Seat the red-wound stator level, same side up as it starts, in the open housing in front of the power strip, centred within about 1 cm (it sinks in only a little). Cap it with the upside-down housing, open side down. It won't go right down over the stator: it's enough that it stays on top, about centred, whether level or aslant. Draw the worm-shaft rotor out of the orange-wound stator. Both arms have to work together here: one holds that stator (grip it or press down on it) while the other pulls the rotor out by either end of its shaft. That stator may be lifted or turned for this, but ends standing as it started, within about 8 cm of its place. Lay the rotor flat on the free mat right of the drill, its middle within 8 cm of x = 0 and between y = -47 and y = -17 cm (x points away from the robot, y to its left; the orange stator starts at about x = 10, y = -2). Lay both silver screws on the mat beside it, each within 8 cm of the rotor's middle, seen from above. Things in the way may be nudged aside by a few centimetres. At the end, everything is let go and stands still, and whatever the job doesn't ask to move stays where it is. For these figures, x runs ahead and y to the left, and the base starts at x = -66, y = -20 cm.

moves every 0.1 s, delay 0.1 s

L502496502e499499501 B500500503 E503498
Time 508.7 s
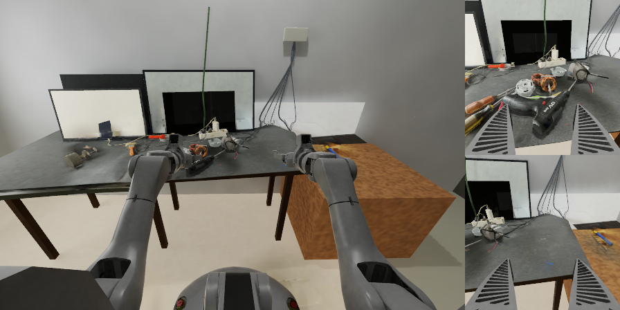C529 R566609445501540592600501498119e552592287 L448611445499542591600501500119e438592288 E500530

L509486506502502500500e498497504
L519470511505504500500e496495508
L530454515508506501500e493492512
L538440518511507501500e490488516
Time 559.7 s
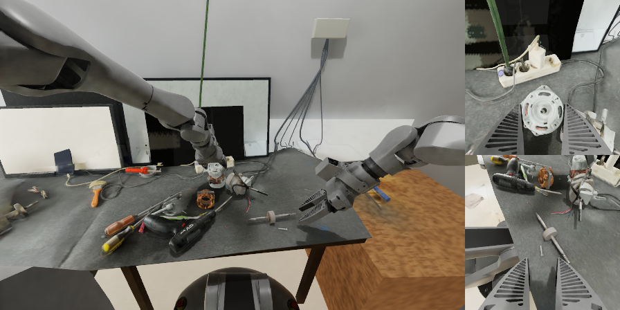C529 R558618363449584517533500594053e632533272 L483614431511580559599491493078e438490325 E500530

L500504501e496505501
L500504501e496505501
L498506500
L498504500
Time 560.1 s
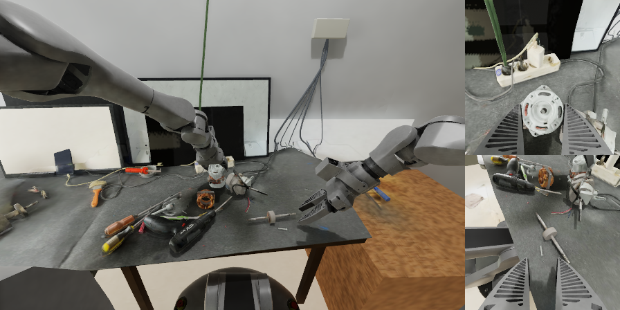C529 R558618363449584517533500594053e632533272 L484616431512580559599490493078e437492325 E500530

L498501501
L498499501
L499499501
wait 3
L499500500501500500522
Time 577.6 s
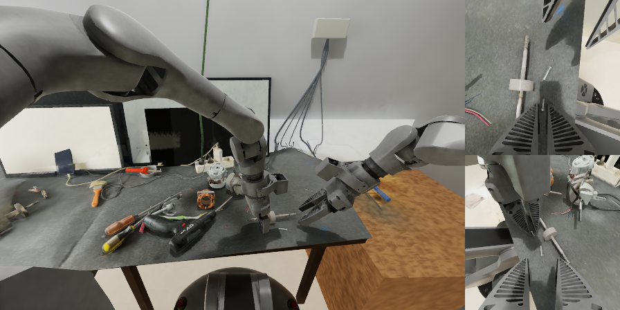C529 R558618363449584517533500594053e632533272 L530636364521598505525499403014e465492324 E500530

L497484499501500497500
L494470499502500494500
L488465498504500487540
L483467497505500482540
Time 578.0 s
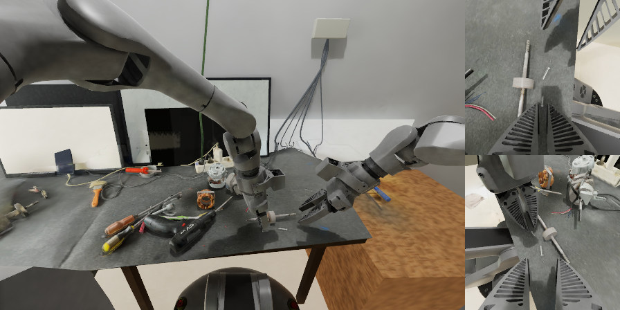C529 R558618363449584517533500594053e632533272 L528630363527596507524500403024e457488324 E500530

L481472496504499482521
L485474498504499483500
L491482499503500488500
L495488498501500493500
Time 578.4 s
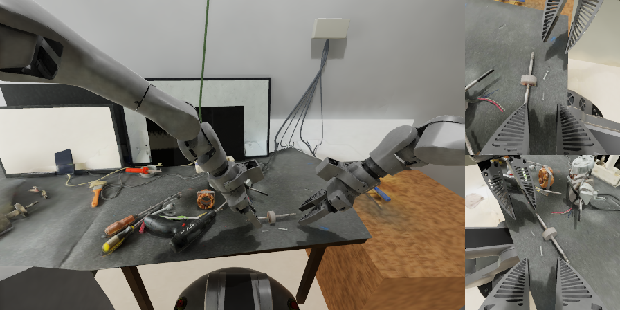C529 R558618363449584517533500594053e632533272 L522620363548587512524501403053e432484321 E500530

L499493498500500497500
L500496498
L501498498
L501498498
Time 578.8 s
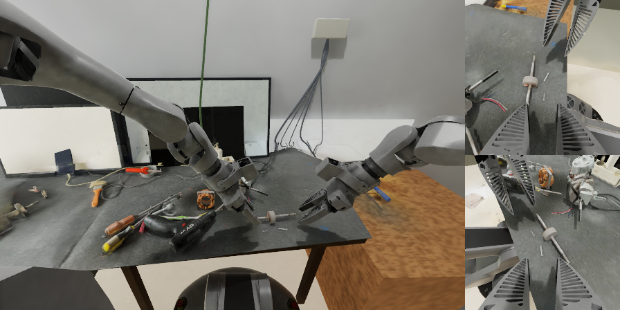C529 R558618363449584517533500594053e632533272 L521618363552585513524500403053e426484319 E500530

L501498498
L501498498
L501498498
hold
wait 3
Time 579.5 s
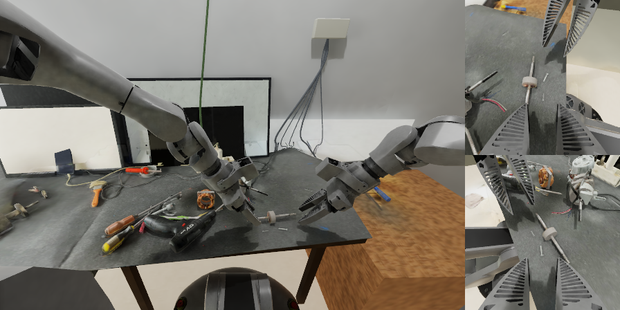C529 R558618363449584517533500594053e632533272 L521618362552585513524500403053e426484319 E500530

hold
hold
hold
hold
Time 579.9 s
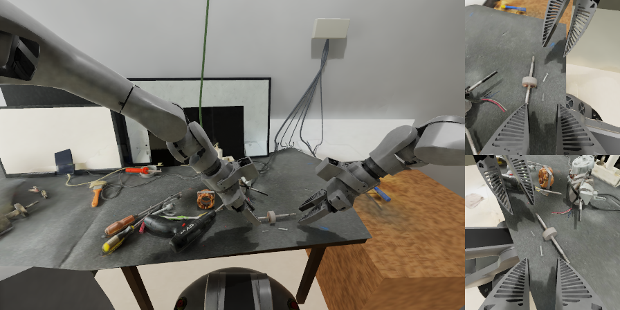C529 R558618363449584517533500594053e632533272 L521618362552585513524500403053e426484319 E500530

hold
hold
hold
hold
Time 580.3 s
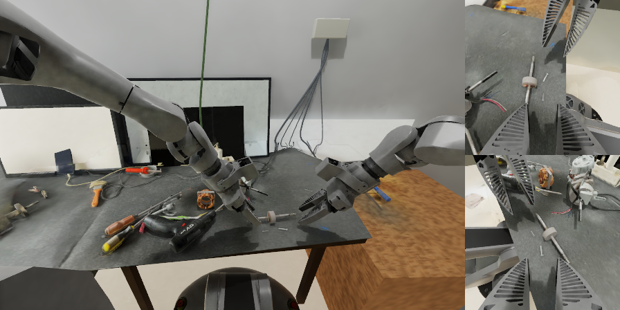C529 R558618363449584517533500594053e632533272 L521618362552585513524500403053e426484319 E500530

done
